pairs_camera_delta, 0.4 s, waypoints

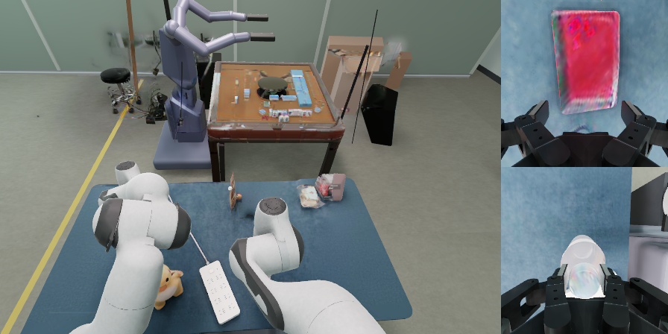R 47 330 878, -3 71 70, 3 70 -71, 36. L -504 239 1186, -9 75 66, -68 43 -59, 85. Camera 1081, 4 -70 -71

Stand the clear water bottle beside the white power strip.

R: position x=-4 y=+15 z=+13 rotation rx=+0.1 ry=-0.1 rz=+0.7 grip=-36 | L: rotation rx=+0.2 ry=-0.1 rz=-0.3
